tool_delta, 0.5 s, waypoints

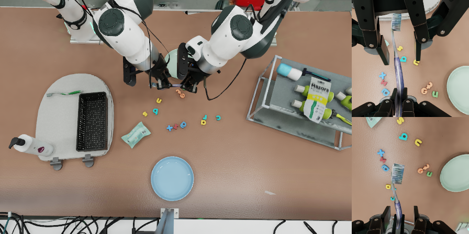R -24 722 398, 35 93 7, -10 -4 99, 40. L 36 755 395, -40 91 1, 1 -1 100, 12. Camera 1035, 1 95 33, 100 -1 0

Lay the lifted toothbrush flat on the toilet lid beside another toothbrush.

R493493528500498497501 L500500500500500500488
